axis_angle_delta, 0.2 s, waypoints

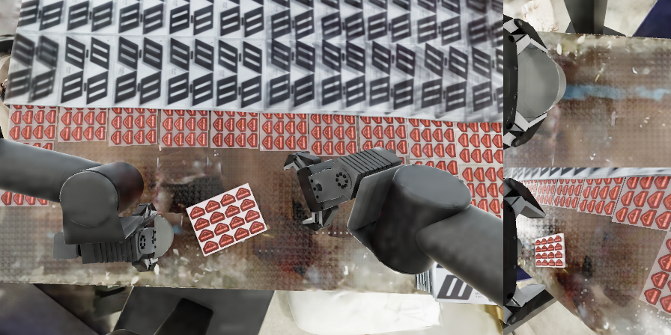R 346 -126 138, -23 27 -93, -76 -65 -1, 106. L 147 132 49, -2 0 -100, 90 43 -2, 98. Camera 279 -51 756, 14 4 -99, 37 -93 1

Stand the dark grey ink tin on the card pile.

right position: 0.0 0.0 0.0; gripper: 10.7
left position: 4.0 -5.3 0.2; rotation: -0.07 -0.75 -0.66 1.0; gripper: 5.7
